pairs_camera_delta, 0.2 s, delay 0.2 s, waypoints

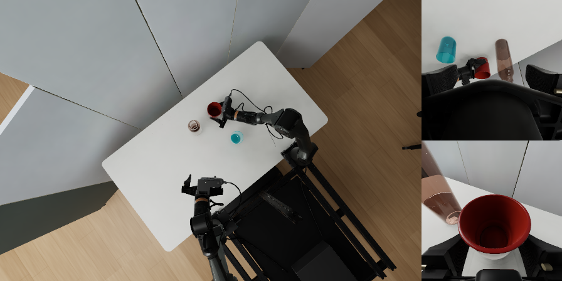R 22 -164 1130, -85 -23 47, 31 -95 9, 78. L -35 162 852, -2 -50 87, -99 -7 -7, 99. Camera 1164, 0 -8 -100

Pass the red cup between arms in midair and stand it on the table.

R: position x=-2 y=+2 z=+12 rotation rx=-0.1 ry=-0.2 rz=-0.4 grip=-42 | L: position x=+0 y=+0 z=+0 rotation rx=-0.2 ry=+0.5 rz=+0.7 grip=+1
